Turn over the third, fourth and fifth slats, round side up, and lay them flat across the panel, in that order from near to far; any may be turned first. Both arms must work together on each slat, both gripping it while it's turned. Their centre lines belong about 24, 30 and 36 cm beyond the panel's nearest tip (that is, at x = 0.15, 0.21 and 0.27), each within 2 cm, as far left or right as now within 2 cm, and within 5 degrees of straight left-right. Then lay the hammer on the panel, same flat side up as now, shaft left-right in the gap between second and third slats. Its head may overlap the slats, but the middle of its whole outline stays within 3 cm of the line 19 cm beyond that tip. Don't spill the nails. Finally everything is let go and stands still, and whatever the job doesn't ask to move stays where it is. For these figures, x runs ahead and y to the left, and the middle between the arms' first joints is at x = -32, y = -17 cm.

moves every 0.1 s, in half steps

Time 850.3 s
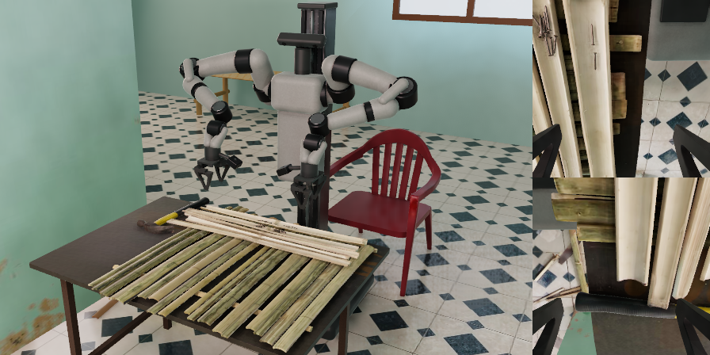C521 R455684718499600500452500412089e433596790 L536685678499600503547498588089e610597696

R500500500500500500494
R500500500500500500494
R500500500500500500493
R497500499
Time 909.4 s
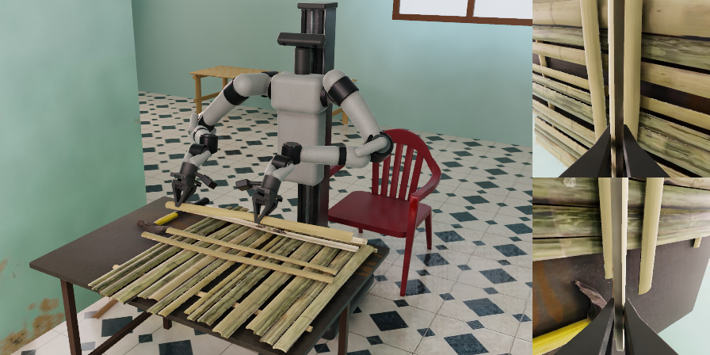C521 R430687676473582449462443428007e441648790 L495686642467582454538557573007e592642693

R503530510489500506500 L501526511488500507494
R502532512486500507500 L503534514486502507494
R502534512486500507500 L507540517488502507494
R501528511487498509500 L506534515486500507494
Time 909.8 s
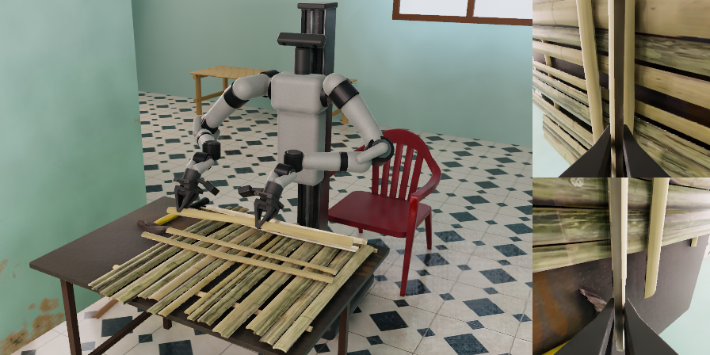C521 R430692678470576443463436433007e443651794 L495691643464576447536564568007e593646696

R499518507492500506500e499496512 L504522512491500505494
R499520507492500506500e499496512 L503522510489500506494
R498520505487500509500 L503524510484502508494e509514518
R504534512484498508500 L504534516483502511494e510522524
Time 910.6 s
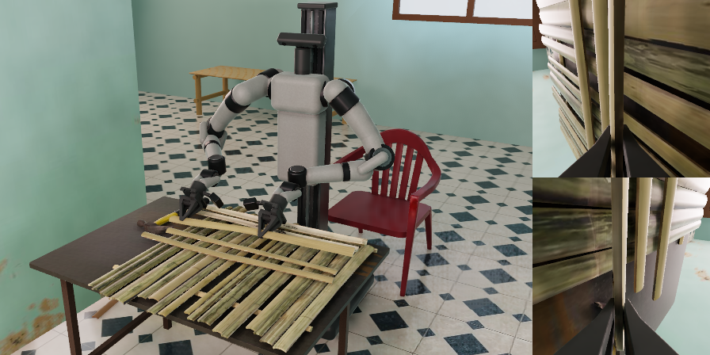C521 R432702681463559428472419448007e449656800 L497701647456559432528581552007e596654705

R497518504496500505500e500498500 L501522506
R496516500 L501518502
R496512500498500501506 L500514500498502501507
R498512501 L500514500
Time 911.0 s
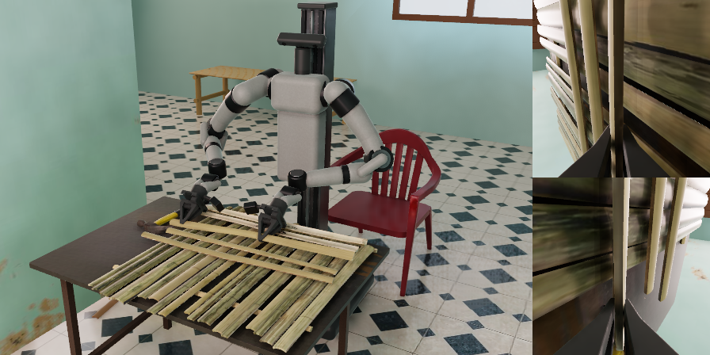C521 R432704681462557427474418449007e450657801 L497704647456558432527581551007e596656706

R500510500502500499514 L498510501498500501514
R499508498502500499509 L499508498498500501509
R502504508502502499505 L505502509500500500505
R511506521504500498500 L509496518503500501500
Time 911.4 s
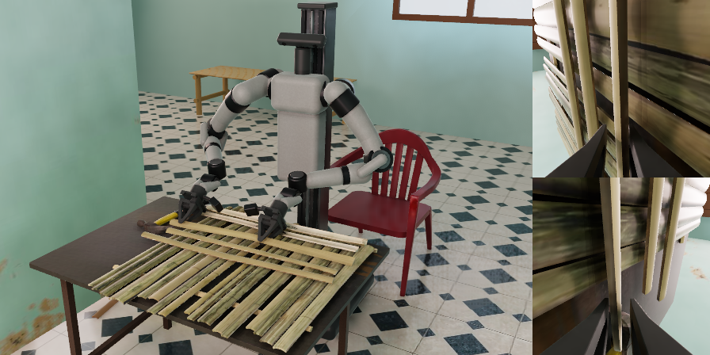C521 R431704681462557427474418450017e450657800 L497705647456558431528581551017e596656707

R515504528509500495500e482476514 L514498527508500498500
R514510536514500493500e477468512 L515502533511500494500
R513514534515502490500 L514504531512500493500
R508508520514496493500 L508486516511500494500
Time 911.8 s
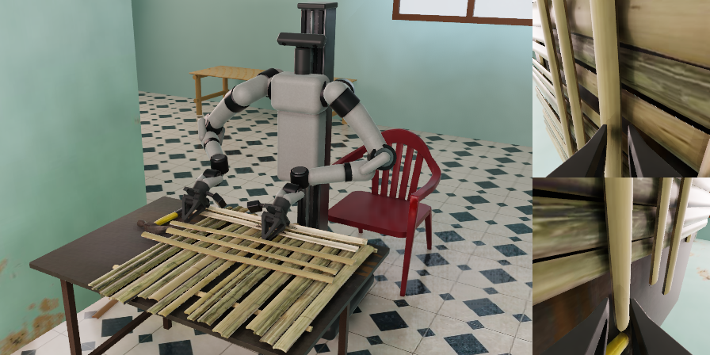C521 R433703685463561430473421446016e447653803 L500706653458564435530577556016e598654707

R506510515513490495500 L504470503507500496500
R503504510512488498500 L501464497505500497500
R502502508512488498500e469458493 L503470501507500496500
R499500507512488498500e469454492 L505472504509502495500
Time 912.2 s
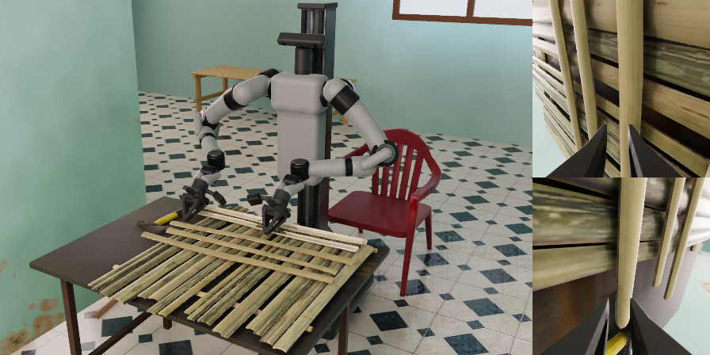C521 R434702686468566432477425438016e443647803 L501700652461568438532573560016e599650703

R499502507511490499500 L502476504506502499500
R498504510510492497500 L503476501505500497500
R502508512512490496500 L508476503507498496500e501466477
R499504512512490498500 L506468499507500496500e504458473
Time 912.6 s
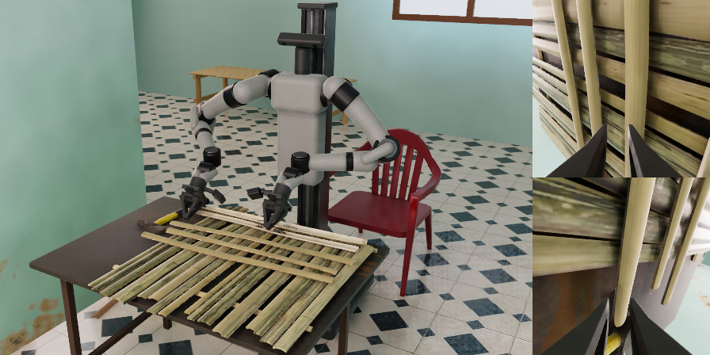C521 R434701687473569433485428432016e439640802 L502695653463572442534569564016e600645700

R496498509512490498500 L507464496505500497500
R495498507512488498500e477452490 L508466498505500497500
R496498509510490497500e478454489 L508476503507500496500
R492500511511492499530 L511478499507500496524
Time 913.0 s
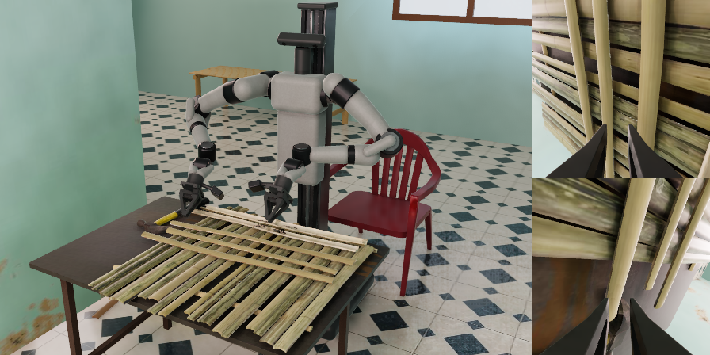C521 R433699686477572435492432427022e435633801 L504689652465575444536566566021e601638696

R489500510511490499530 L512476501509500495524
R491504514512490498518 L513472500509500495514e510456484
R485502515513490500500 L515468494507500496500e510452484
R486496512512490501500e486456491 L514466493505500497500
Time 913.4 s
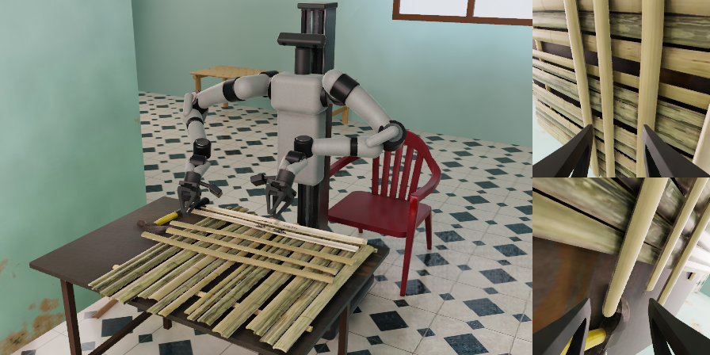C521 R432698688482576438500437423046e433628800 L507684652467580449538560570039e602632694

R489502513508494498500e489464492 L508480498
R488506515512490498500 L514490497505500497500
R485506515515486499500 L524498499511500494500
R479508520519484501500 L529494496511500492500e513456495
